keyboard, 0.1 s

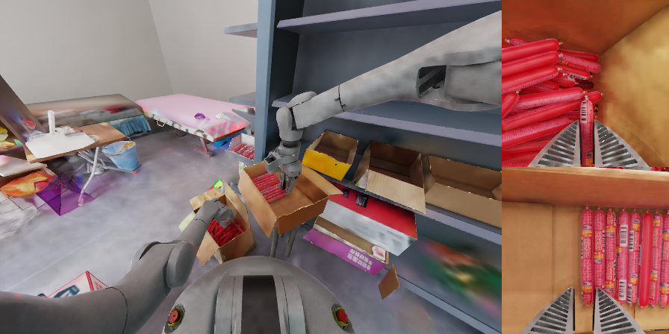R 158 483 501, 9 99 7, -41 -2 91, 25. L -117 833 587, 9 89 45, 68 -38 62, 15. Base. Camera 987, 0 58 81, 100 0 0

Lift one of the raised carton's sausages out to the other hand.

R> a1 f1 x1 L> x7
